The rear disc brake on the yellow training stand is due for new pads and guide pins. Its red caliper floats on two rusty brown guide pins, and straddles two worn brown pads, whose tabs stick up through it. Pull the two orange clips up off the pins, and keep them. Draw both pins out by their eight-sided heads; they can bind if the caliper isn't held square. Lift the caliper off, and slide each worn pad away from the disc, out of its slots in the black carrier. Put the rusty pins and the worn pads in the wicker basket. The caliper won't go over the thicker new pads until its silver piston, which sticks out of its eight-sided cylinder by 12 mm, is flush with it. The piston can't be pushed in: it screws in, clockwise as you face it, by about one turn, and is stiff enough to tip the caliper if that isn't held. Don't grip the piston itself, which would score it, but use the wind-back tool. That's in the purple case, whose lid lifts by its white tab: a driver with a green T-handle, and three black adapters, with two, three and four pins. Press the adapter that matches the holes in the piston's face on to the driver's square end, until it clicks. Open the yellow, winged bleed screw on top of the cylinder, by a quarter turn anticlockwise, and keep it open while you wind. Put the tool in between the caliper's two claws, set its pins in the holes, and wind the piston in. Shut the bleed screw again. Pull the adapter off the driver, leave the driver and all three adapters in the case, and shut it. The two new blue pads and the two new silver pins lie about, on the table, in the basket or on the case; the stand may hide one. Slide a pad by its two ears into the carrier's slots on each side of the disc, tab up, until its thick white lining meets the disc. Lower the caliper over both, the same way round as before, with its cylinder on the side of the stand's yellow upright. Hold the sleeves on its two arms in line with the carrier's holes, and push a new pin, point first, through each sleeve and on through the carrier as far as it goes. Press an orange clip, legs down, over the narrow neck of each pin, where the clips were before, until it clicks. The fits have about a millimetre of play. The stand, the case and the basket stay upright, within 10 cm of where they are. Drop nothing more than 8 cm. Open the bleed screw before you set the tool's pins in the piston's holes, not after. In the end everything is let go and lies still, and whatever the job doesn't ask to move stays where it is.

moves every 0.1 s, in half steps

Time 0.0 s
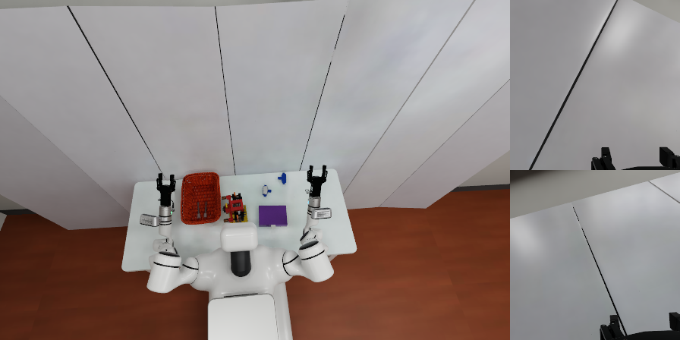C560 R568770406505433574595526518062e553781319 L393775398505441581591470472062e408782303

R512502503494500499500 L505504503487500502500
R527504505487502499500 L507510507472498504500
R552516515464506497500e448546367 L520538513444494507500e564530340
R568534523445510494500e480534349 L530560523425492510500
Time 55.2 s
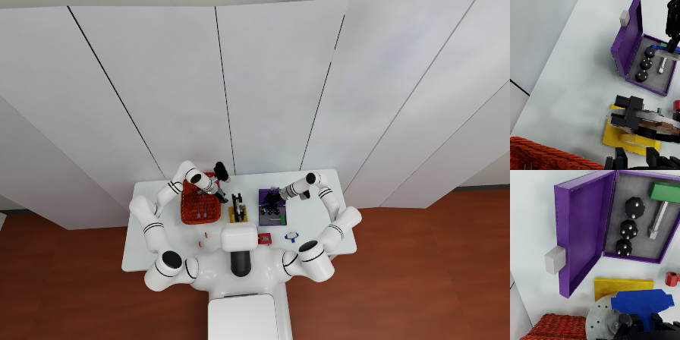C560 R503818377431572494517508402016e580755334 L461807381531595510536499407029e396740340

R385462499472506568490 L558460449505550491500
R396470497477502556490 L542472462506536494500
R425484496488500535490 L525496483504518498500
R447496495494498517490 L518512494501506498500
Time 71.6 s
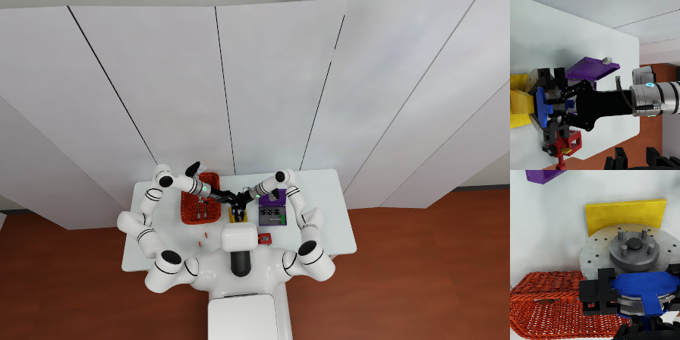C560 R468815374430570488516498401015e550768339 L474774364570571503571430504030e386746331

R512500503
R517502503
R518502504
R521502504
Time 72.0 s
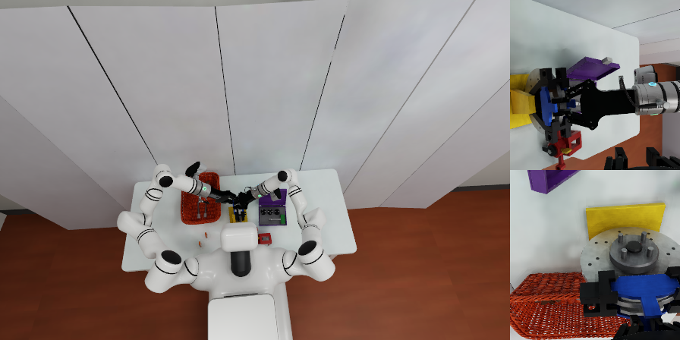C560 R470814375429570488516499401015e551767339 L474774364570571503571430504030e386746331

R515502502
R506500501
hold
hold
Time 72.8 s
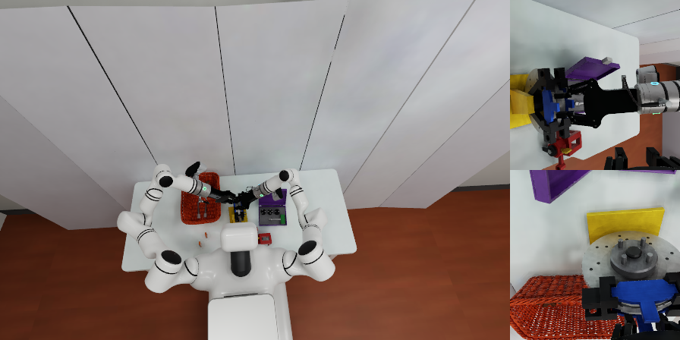C560 R472815375430570488516498401028e552767339 L474774364570571503571430504030e386746331

hold
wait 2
R511490502
R521480504
R530468509
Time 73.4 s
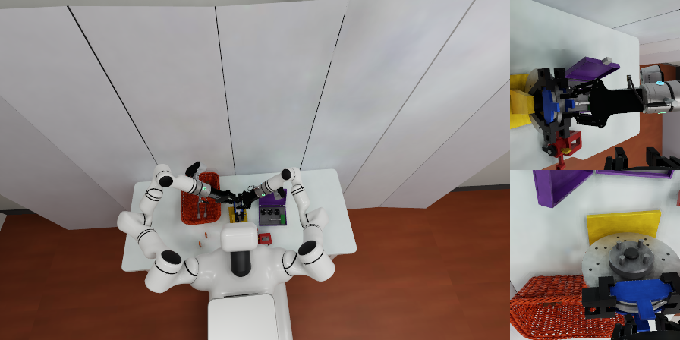C560 R474813375430570487516498401028e553767339 L474774364570571503571430504030e386746331

R535466508
R548480506501504487500
R556496504501504475500
R566524503504504463493
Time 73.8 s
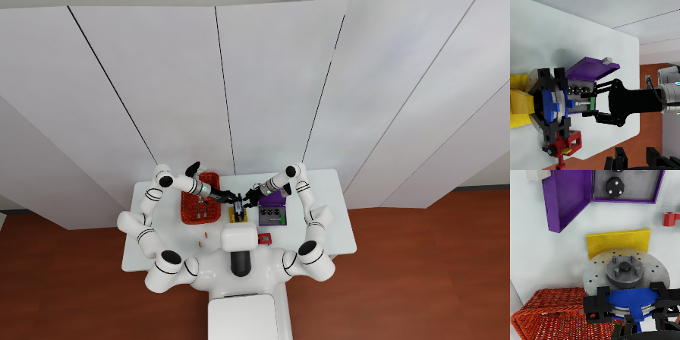C560 R483809376436576488514497401028e557763341 L474774364570571503571430504030e386746331

R573542503507506455493
R573572500508508446495
R568594500508508441500
R561584496506508445500
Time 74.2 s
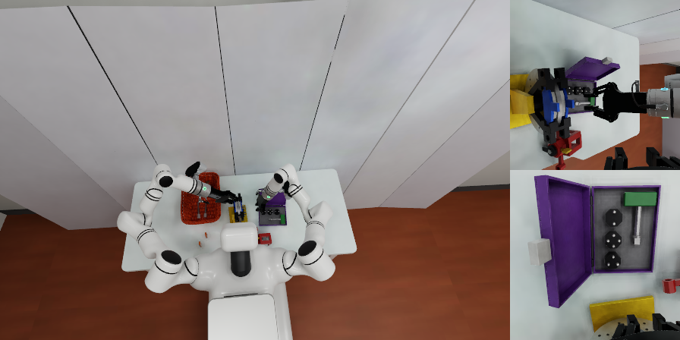C560 R500826376473596495506497400022e556761343 L474774364570571503571430504030e386746331

R559566496507508448500
R540540499506506459500
R521520501505504473500
R508508503504502486500
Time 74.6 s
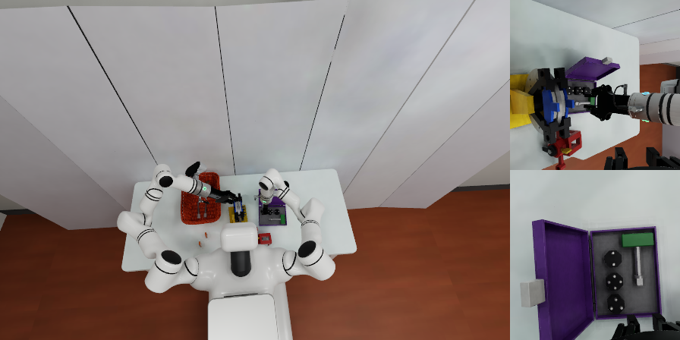C560 R508833375499600500501500400022e549761344 L474774364570571503571430504030e386746331

hold
hold
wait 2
R512506496
R523514493
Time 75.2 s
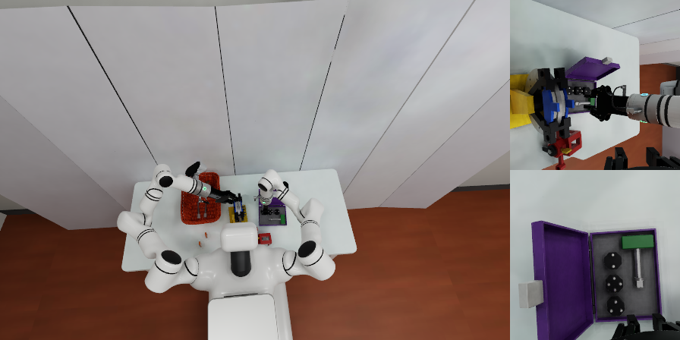C560 R509834375500600500501500400022e550762343 L474774364570571503571430504030e386746331

R552536488
R570554482
R568568481
R553570486
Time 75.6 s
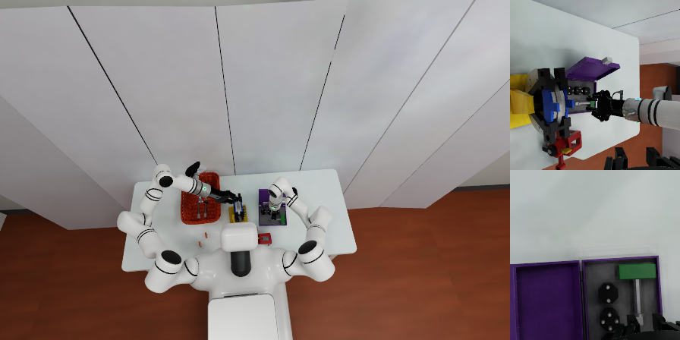C560 R520845372500600500501500400022e558767337 L474774364570571503571430504030e386746331

R529556492
R515542495
R500534500
R501532498
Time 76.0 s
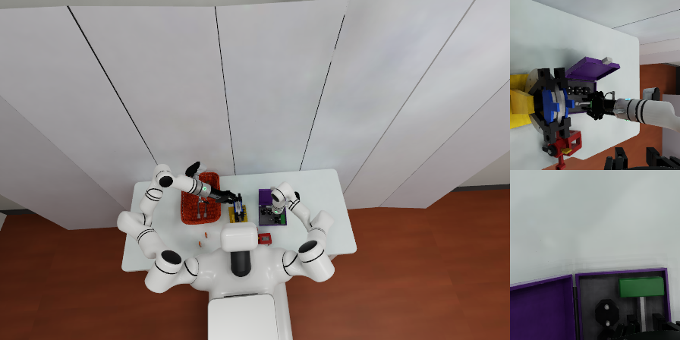C560 R523854371500600500500500400022e560770334 L474774364570571503571430504030e386746331

R498522499
R499514497
R500506500500502500478
R501504498500502500478
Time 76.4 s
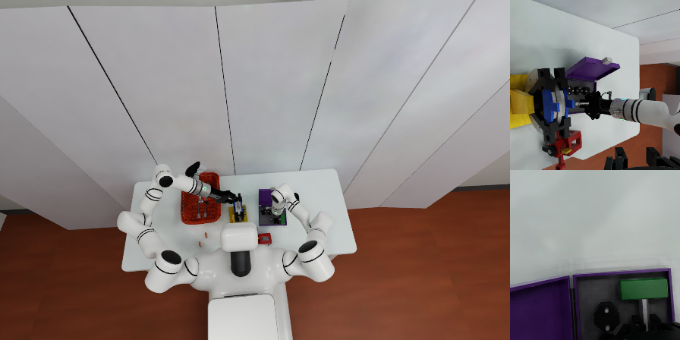C560 R523856371500600500500500400010e559771333 L474774364570571503571430504030e386746331

R500502500500500500488
R500502500500500500491
R500502500500500500491
R500502500500500500491
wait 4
R500486500
R500472500
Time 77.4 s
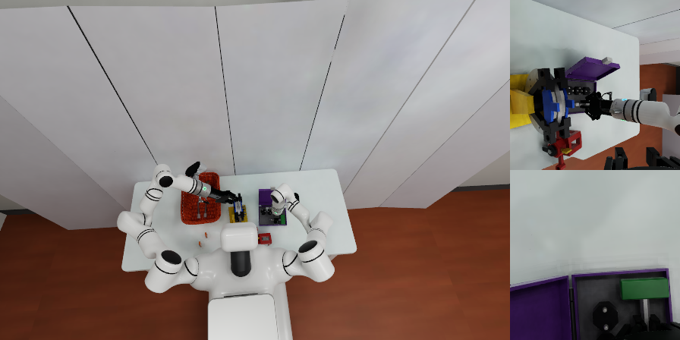C560 R523855371500600500500500400009e560770333 L474774364570571503571430504030e386746331

R494450501501490503491
R492438502501478506491
R481426500504452512491
R473420498506430518491
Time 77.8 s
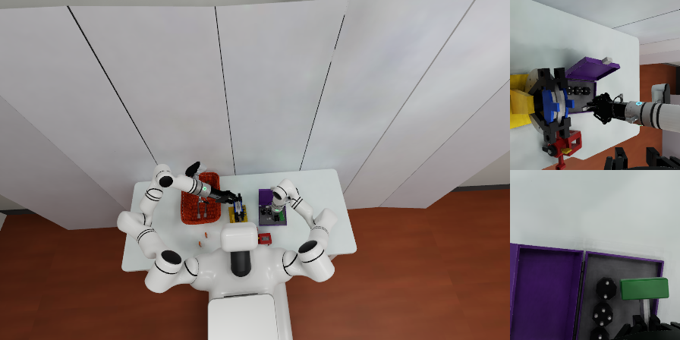C560 R519842370493600500527502404009e564766335 L474774364570571503571430504030e386746331

R469422497509418520491
R467426496513414520491
R465430495517414522491
R464434497520414522491
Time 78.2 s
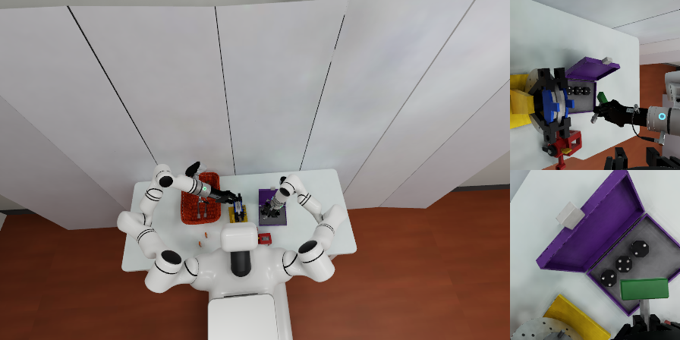C560 R511827368477597501578519441009e571760337 L474774364570571503571430504030e386746331

R464438497522414521491
R462438497527416521491
R462440497531418522491
R463442496533418523491
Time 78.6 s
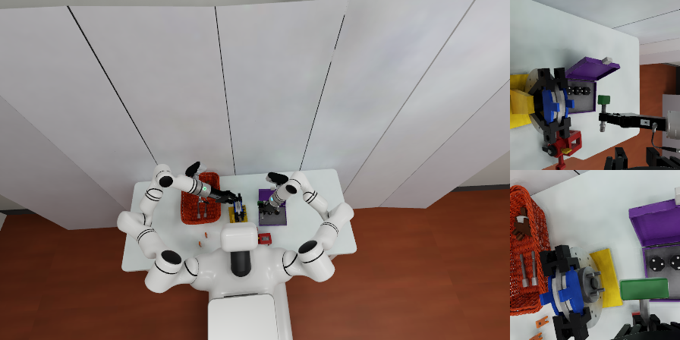C560 R503815367462592501592538505009e575755338 L474774364570571503571430504030e386746331

R463444496536420522491
R462444497538422521491
R460442496542422524491
R459440498544424525491
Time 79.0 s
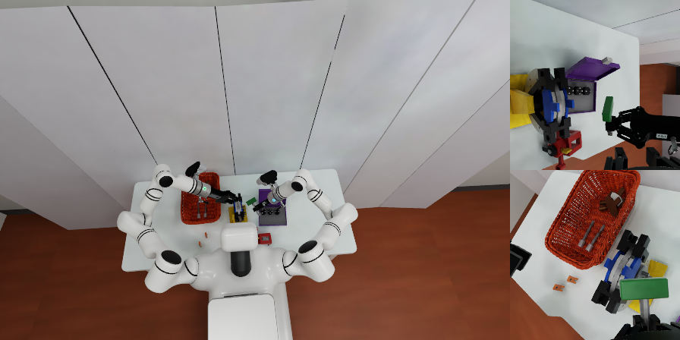C560 R495805366448586500568541560009e577753337 L474774364570571503571430504030e386746331

R460440496546426524491
R463440496549428523491
R470450495549434523491
R477460495549438523491
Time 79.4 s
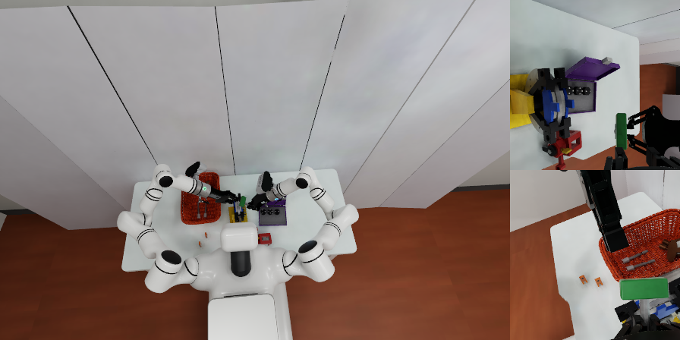C560 R488793365435576497518518597009e578753337 L474774364570571503571430504030e386746331

R488478497534458517491
R494488499521476511491
R498496499510488506491
hold
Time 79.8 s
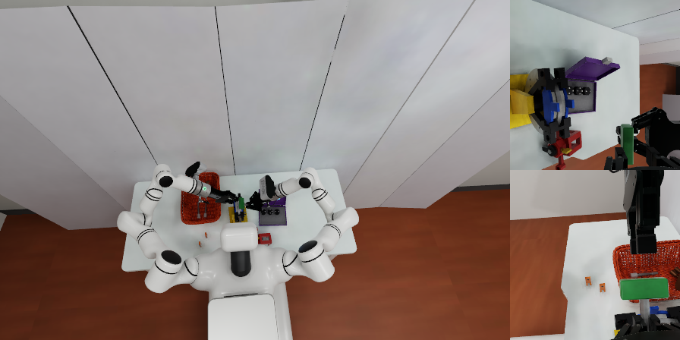C560 R486791365430571496494500600009e578755335 L474774364570571503571430504030e386746331

hold
hold
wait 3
L514512500501502498500
L528526501504502498500
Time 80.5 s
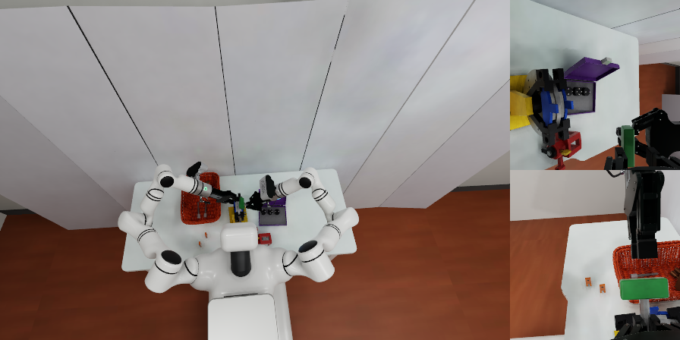C560 R486790365429571496494500600009e578755335 L475776365570571504571429503030e387747331

L536536499
L536538499504500498500
L532530498
L526524500
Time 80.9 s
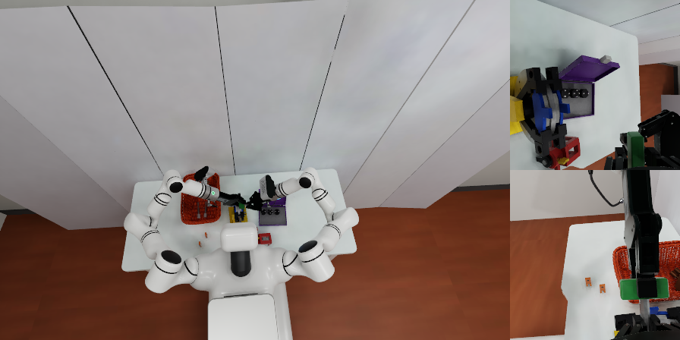C560 R486790365429571496494500600009e578755335 L482783365571570505570429501030e390752330

L513512501500500500470
L504504500500500500470
L502500501500500500483
L502500501500500500487
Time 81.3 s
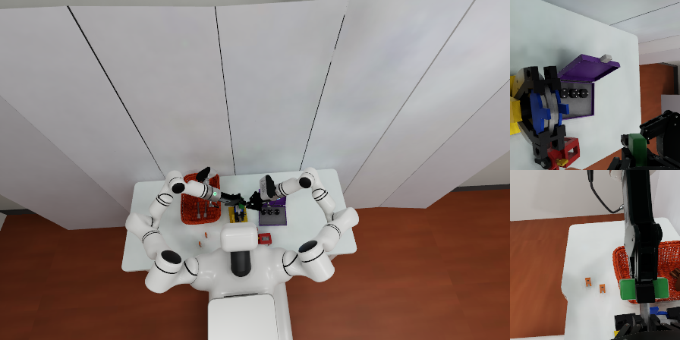C560 R486790365429571496494500600009e578755335 L483784365571570505570429501014e391753330

L502500501500500500487
L502500501500500500487
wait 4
R500498500500500500521
R500498500500500500521
R500500500500500500517
hold
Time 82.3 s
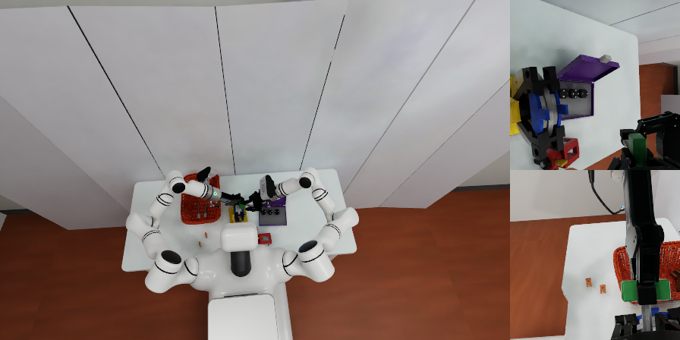C560 R486790365429570496494501600029e578755335 L483784365571570505570429501014e391753331

hold
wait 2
R511488502
R522476502
R528474503498502499509
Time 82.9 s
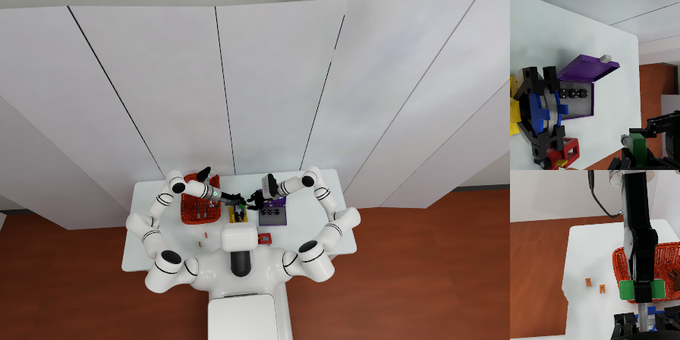C560 R489787365429570496495500600030e580754335 L483784365571570505570429501014e391753331

R531478503497504498509
R531490507482520491506
R532502513469536486500
R538514521459552479500
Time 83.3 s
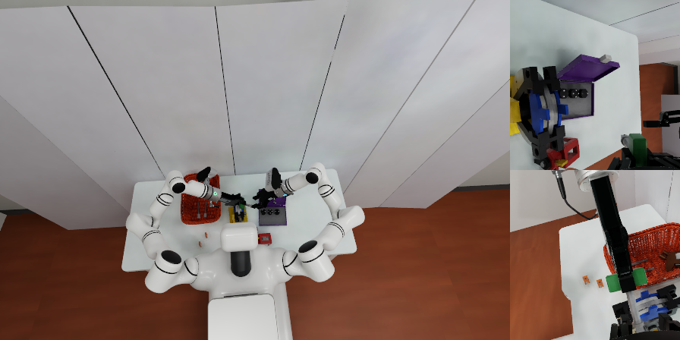C560 R494785366432573497509513599037e582750336 L483784365571570505570429501014e391753331

R549522528450566474500
R550532533450572474500
R546540536453574473500
R537556535455576474500
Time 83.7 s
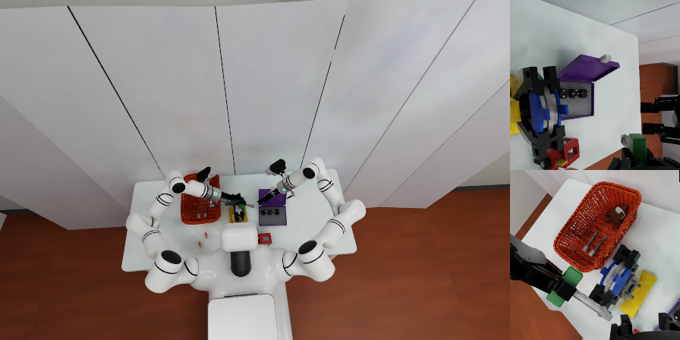C560 R504792373446584499561540568037e582744339 L483784365571570505570429501014e391753331

R527564536458576476500
R515572528463578477500
R506576525464582478500
R497578517468582480500
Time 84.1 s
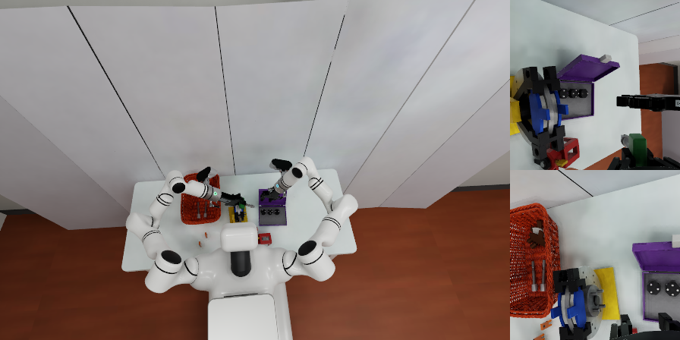C560 R509809380464593501593536498037e575745343 L483784365571570505570429501014e391753331

R494578513469582478500
R490574508473582479500
R490570505476584478500
R490568501479586480500
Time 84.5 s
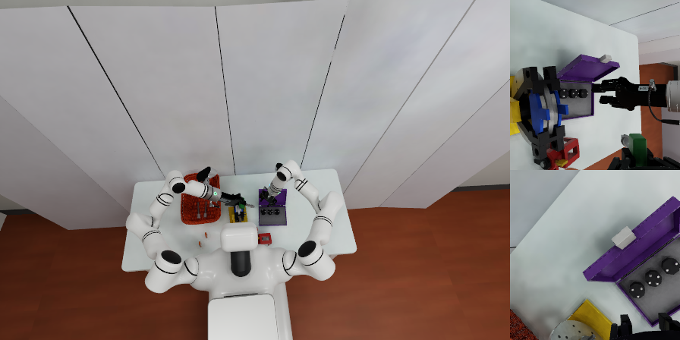C560 R508822382478597501579519441037e566749347 L483784365571570505570429501014e391753331

R490566501482586480500
R490566496488584478500
R490562496490584478500
R490550494493568484500
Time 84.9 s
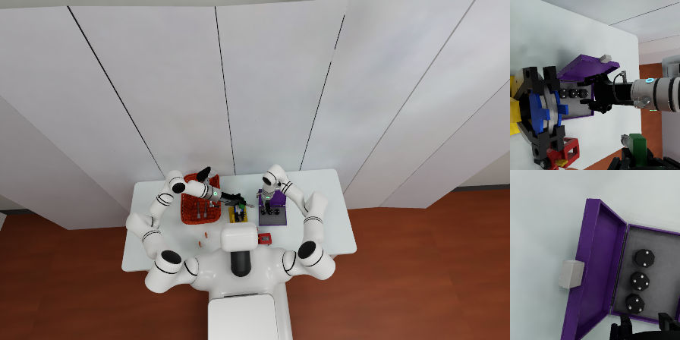C560 R508837383495600500521501402037e552755348 L483784365571570505570429501014e391753331

R491538495497552486500
R495532497498528492500
R495530497499508497500
R499518497
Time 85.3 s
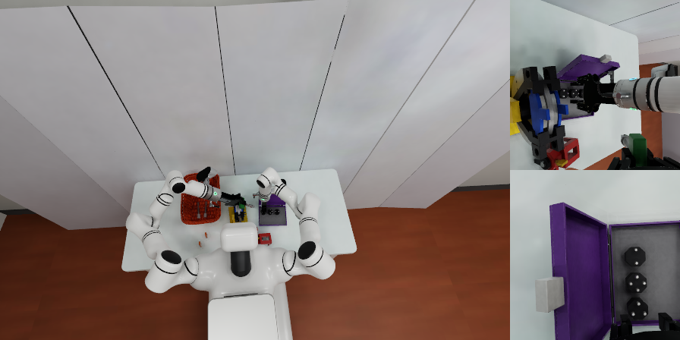C560 R507843382499600500502500400037e546757347 L483784365571570505570429501014e391753331

R502508497
hold
hold
R501516498
R501528498
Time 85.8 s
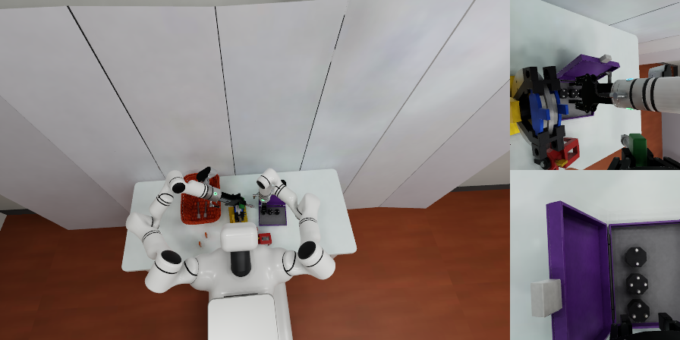C560 R507845382500600500502500400037e546758347 L483784365571570505570429501014e391753331

R501542494501500498500
R499548494
R499542494
R498534496
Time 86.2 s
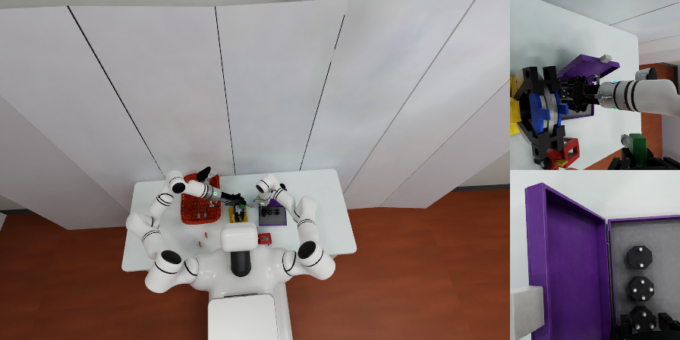C560 R507852382500600501502501400037e544761345 L483784365571570505570429501014e391753331

R499524497
R499516497
R501506498500500500462
R499502497500500500462
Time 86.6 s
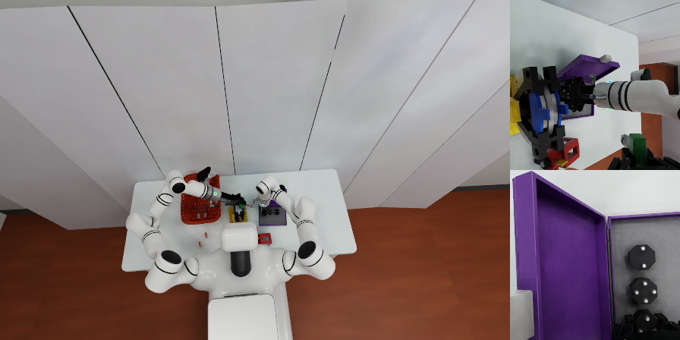C560 R507856382500600501501501400027e543762344 L483784365571570505570429501014e391753331

R499502497500500500473
R501502498500500500473
R501500498500500500473
hold
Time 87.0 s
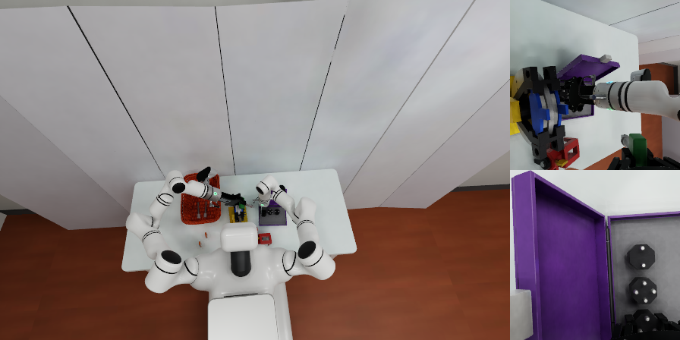C560 R507856382500600501502501400027e543762344 L483784365571570505570429501014e391753330

hold
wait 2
R500484500 L493498500500500488490
R500468500 L488496500502500478490
R496454502500500504490 L472494499499498464490
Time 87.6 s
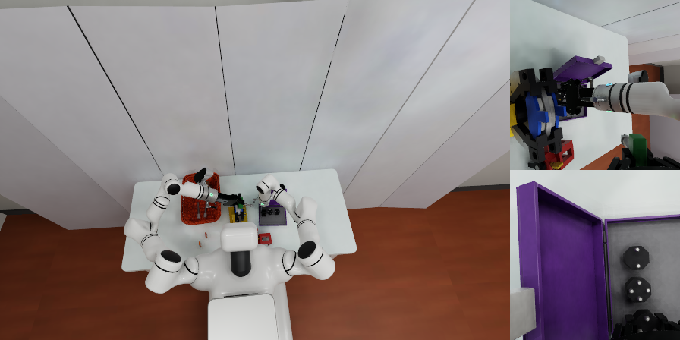C560 R507852381500600500502500400027e546761345 L481783365578562505562421498014e389758324

R494446501499500509490 L463486496497498451490
R490430494499500528490 L450488497496496446490
R484416488499500544490 L447484495496498446490
R498398487497502554490 L447482495497498444490
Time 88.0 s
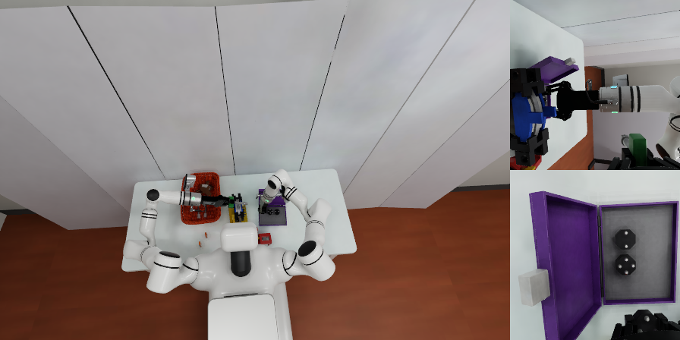C560 R503839379481598499503500400027e556760343 L472780365594534505534406498014e387768311

R501382487496500563490 L447480495497498444490
R511374490498502564490 L464486494495500455490
R515374488496502563490 L480488497497500467490
R510372487496500563490 L497492498501502484490
